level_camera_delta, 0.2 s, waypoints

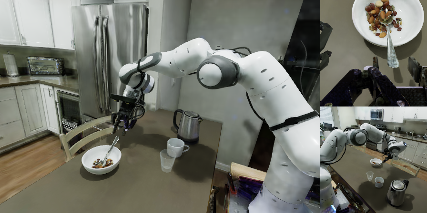R -175 409 694, -19 80 -57, -95 -1 30, 50. Camera 530, 3 34 94, 100 -8 0

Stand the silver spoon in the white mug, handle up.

R489492493493501500501
